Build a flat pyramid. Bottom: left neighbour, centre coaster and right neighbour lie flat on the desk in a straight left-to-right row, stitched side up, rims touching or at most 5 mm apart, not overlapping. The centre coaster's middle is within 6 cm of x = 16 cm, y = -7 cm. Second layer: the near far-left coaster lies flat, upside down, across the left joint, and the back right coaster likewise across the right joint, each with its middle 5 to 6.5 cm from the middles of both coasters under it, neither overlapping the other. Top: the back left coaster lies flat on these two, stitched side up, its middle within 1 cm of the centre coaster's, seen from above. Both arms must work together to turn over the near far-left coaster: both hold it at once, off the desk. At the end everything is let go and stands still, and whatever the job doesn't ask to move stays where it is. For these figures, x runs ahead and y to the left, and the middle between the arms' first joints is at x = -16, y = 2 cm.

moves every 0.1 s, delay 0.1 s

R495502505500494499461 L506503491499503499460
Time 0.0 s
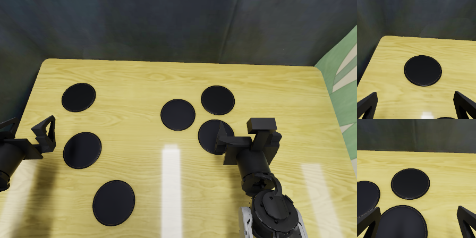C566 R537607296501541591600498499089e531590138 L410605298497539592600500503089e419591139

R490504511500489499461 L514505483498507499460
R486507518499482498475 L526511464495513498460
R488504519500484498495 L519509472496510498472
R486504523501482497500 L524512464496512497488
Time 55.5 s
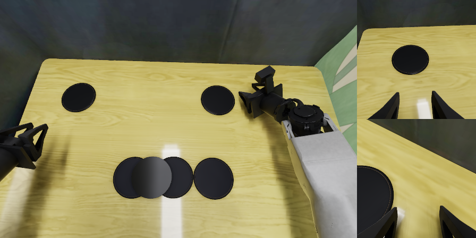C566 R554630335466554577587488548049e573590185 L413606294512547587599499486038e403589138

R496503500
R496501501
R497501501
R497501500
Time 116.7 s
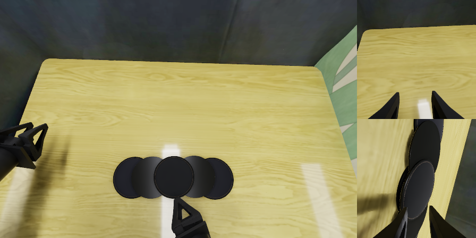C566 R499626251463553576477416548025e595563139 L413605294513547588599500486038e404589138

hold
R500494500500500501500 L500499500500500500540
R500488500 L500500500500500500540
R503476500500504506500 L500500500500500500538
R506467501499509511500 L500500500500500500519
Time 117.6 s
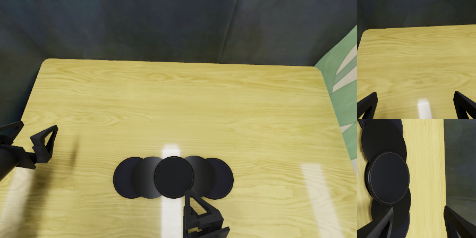C566 R504608252467547582512416553064e596557131 L413606294512547587599500486089e404589138

R508474498498513516520
R503483496498509512508e498494491
R500492498499504506500e505496502
R501497501
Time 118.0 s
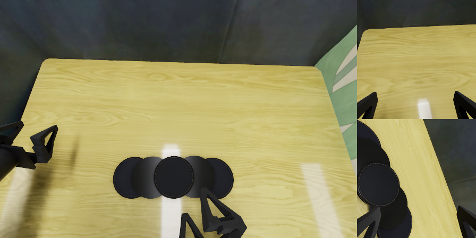C566 R507599250471543585538423552089e593554124 L413606294512547587599500486089e404589138

R500499502
hold
hold
hold
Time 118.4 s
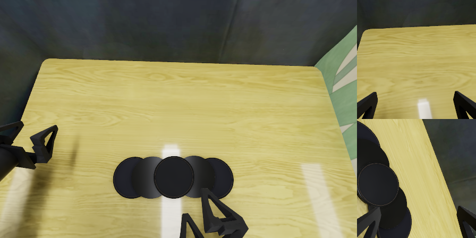C566 R507598250471543586538423551089e595553125 L413606294512547587599500486089e404589138

hold
hold
hold
hold
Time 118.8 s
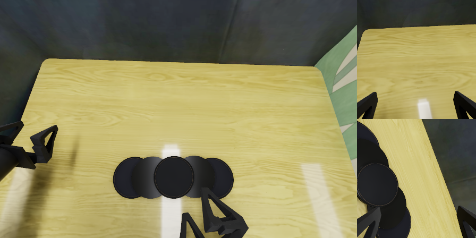C566 R507598251471542586538423551089e595553125 L413606294512547587599500486089e404589138

hold
hold
hold
hold
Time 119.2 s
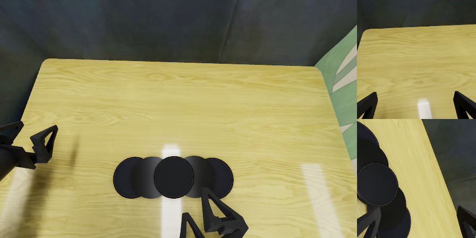C566 R507598251471542586538423551089e595553125 L413606294512547587599500486089e404589138

hold
hold
hold
hold
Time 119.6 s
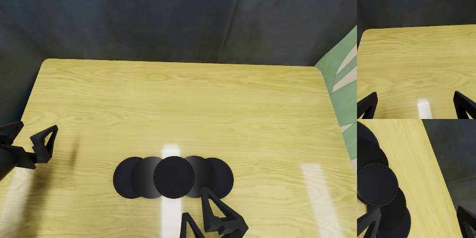C566 R507598251471542586538423551089e595553125 L413606294512547587599500486089e404589138

done
